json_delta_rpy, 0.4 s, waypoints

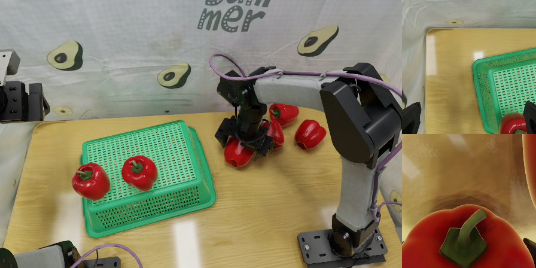R 273 -117 35, -15 9 -99, -54 -84 1, 89. L 276 345 299, 45 -4 -89, -4 -100 2, 89. Camera -103 38 773, 51 -6 -86, -12 -99 0

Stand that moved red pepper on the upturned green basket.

{"right": {"position": {"x": 0.3, "y": 2.2, "z": -1.1}, "rotation": {"roll": -0.6, "pitch": -0.9, "yaw": 0.8}, "grip": 1.00}, "left": {"position": {"x": 0.3, "y": -0.1, "z": -0.3}}}
